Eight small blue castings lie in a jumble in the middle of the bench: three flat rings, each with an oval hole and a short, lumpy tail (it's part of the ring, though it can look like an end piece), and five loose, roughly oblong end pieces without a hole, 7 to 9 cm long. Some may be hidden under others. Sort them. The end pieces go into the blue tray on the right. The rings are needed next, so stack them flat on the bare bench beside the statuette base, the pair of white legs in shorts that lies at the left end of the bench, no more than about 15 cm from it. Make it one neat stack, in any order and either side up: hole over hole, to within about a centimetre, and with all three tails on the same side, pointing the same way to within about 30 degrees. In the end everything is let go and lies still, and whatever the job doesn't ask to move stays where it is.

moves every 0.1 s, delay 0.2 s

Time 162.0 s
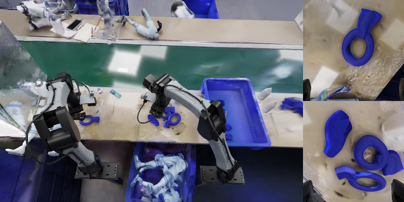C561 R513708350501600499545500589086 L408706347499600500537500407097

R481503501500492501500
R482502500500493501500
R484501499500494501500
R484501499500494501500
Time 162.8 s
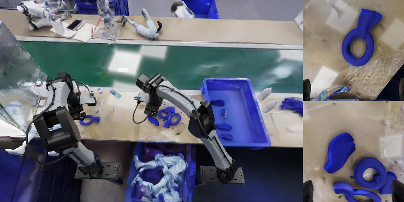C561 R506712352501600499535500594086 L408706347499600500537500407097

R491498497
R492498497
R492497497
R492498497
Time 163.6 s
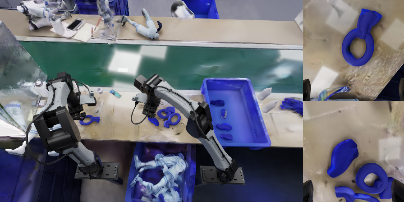C561 R503712351500600499532501595086 L408706347499600500537500407097

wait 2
R500512497
R499524494
R501532489
R502524487
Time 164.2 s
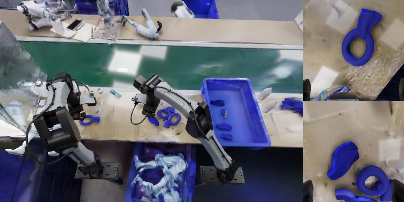C561 R503717351500600499532501595086 L408706347499600500537500407097

R501514489
R501507493
R501501496502502502500
R501498498502502502500
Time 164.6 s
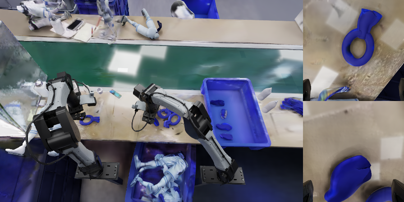C561 R503728348503600497531502595086 L408706347499600500537500407097

R501496498502502502500
R500496499502502502500
R501497498502502502500
R501498498
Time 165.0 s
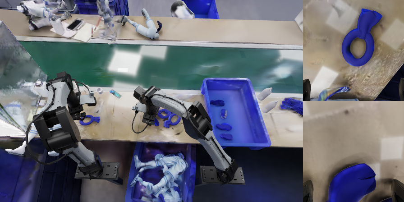C561 R503731348503600497531502595086 L408706347499600500537500407097

R502498497
R502497497
R502497497
R502497497
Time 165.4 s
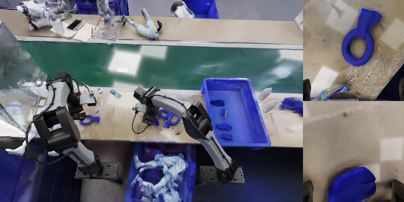C561 R503732348502600498531501595086 L408706347499600500537500407097

R502497497
R502497497
R502497497
R502497497
R501497498
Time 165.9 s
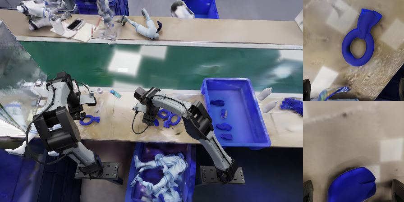C561 R503732348501600499532501595086 L408706347499600500537500407097

R500497499
R500497500
R500497500
R500497500
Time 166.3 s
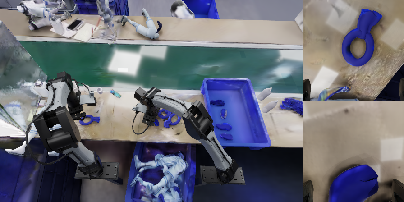C561 R503732347501600498533501595086 L408706347499600500537500407097

R500498501
R499498501
R499497501
R499498501
R499498501
R499498501
R499498501500499500460
R499498501500500500460
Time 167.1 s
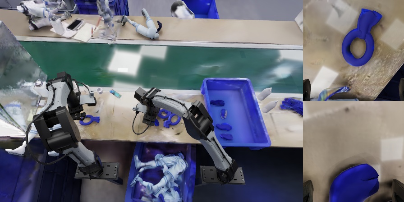C561 R503732347501600498533501595086 L408706347499600500537500407097

R498498502501500501460
R498498502501499501460
R499498501501500500460
R499498501501500500460
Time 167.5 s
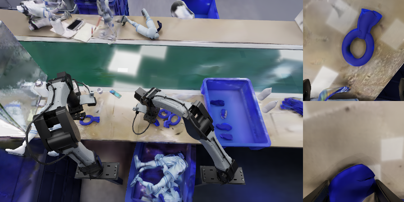C561 R503732347501600498533501595049 L408706347499600500537500407097

R499498502501500500460
R498492503
R497487504
R499478505
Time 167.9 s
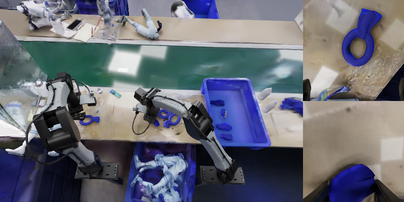C561 R503731347501600498533501595048 L408706347499600500537500407097

R503472504
R512463503
R519455505
R523451506502499502490
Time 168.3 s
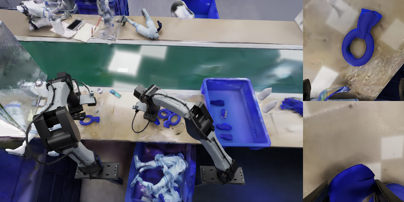C561 R504724346503600497532502595048 L408706347499600500537500407097

R528452508502500502490
R521471510
R511488508
R504500506
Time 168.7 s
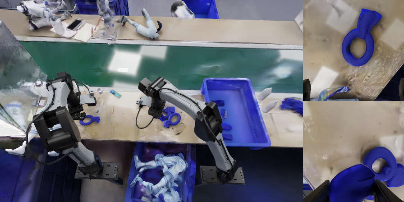C561 R511707346501600499532501595048 L408706347499600500537500407097

R503504504
R503504504
R503504504
R503504504
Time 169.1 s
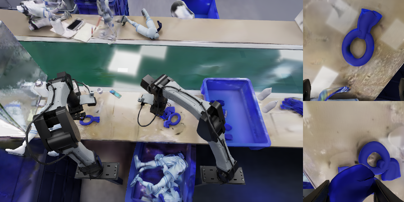C561 R511706347500600499532501595048 L408706347499600500537500407097

R503504504
R502505502
R501505501
R500505500
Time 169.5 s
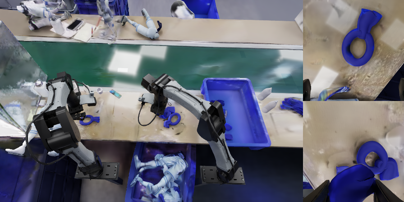C561 R512706348500600500532500595048 L408706347499600500537500407097

R500505500
R500505500
R500505500
R500504500
R500502500
hold
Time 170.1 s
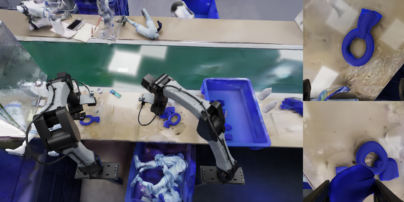C561 R512707348500600499532501595048 L408706347499600500537500407097

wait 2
R515497501 L513500500500499500500
R530495502 L527500499501497500500
R536493500 L531500497501496500500
R539484502 L537498495502495501500
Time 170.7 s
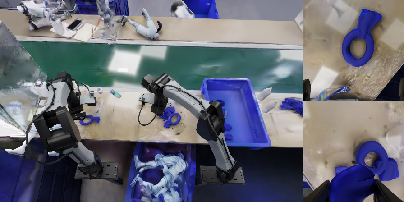C561 R516709348502600497532502595048 L410707347499600499537500407097

R538478501504498503490 L539496497503493501500
R542479500503498503490 L543497497503492501500
R530484499503498502490 L529498498503492501500
R530486499502497502490 L528499497503491501500
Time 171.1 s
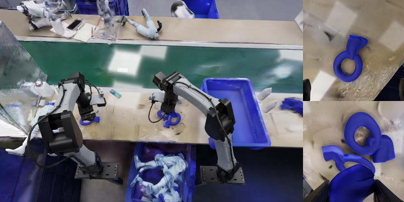C561 R529706350502600496534503594048 L424706346499600500538501408097

R533488498502497502490 L533499497503492501500
R542486499502498502490 L541498496503492501500
R531486499503498502490 L528498497503492501500
R530486498503497502490 L527499497503491501500
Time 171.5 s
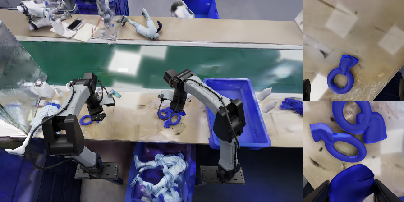C561 R540704351502600496534503594048 L436706346499600502541502409097

R533488497502497502490 L532499497503491501500
R541488498502497502490 L541499496503492501500
R530489498502498502490 L528499498503492501500
R529489496502497502490 L527498499504491501500
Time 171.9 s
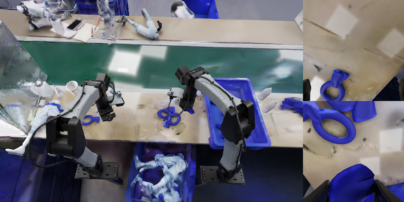C561 R552701353501600496535503594048 L447706345499600503545503411097

R532490495501496501490 L531498500504491501500
R541490495501497501490 L540498500504492501500
R530491495501497501490 L529498502503492501500
R529492493501497501490 L530498506504491501500
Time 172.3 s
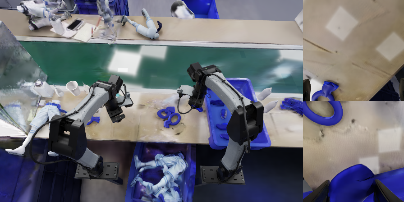C561 R563699356500600498534502594048 L458706343498600505549505413097

R532493493500497501490 L534498506504491501500
R541493493 L542498505505492501500
R530493493501497501490 L531498506504493500500
R528493493501496501490 L531498506504492500495
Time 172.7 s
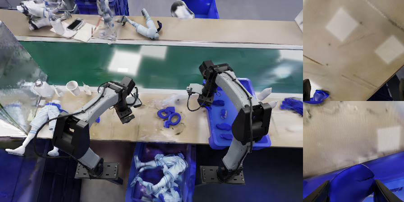C561 R575699357500600497535503594048 L469706343498600506552506415097

R531494493501496501490 L535498506504492500495
R540494494501497501490 L544499504505492501500
R529494493501497501490 L531499503504493501500
R527494494501496501490 L530499503504492501500
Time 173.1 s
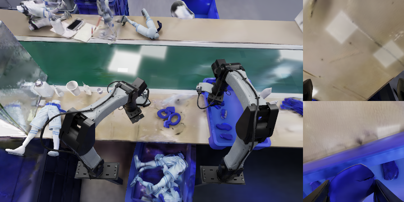C561 R586698358500600497535503594048 L481706343498600508556508417093

R529494496501496501490 L534498504504492501500
R538494498501497501490 L543499503504492501500
R527494500502497501490 L530500502503493501500
R526499502502497501490 L529500502503493501500
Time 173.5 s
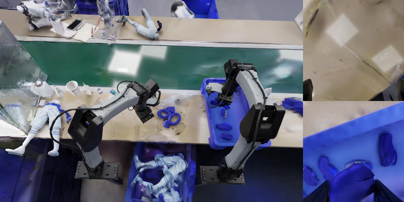C561 R598697357499600496535504594048 L493705344499599511559510420093

R529504502500496501490 L533499502504492501500
R538507503 L543500501504493501500
R527505503 L531501501503494502500
R523512502501497501490 L530501502504493502500
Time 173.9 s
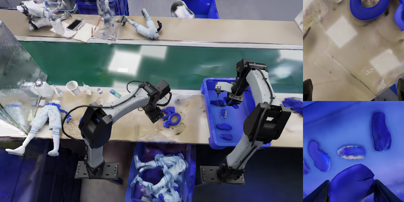C561 R609698358499600497534503594048 L504705343499599513563511423093

R523518503501497501490 L534500503504493501500
R529526502 L543500502505493500500
R519523499 L531502500504494501500
R510529497498497501490 L530503500504494501500
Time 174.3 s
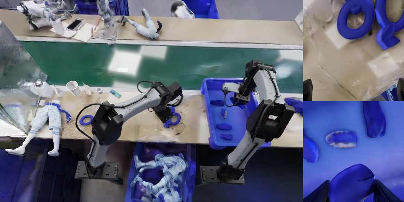C561 R619702360499600498534502594048 L515705344498599514566512426093

R505536496499497501490 L533502502504493502500
R506546494497498502490 L543503502505493501500
R503537490496499502490 L532506500504494501500
R499535490496499502490 L527510500504494501500
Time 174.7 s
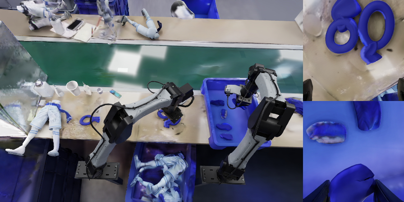C561 R623711362500600500532500595048 L527704343497599516569513429093

R497532492 L523510502504494501500
R496533492498500502490 L525512503505495501500
R495532490496500502490 L521513500504496501500
R495527490497500502490 L518512500504496502500
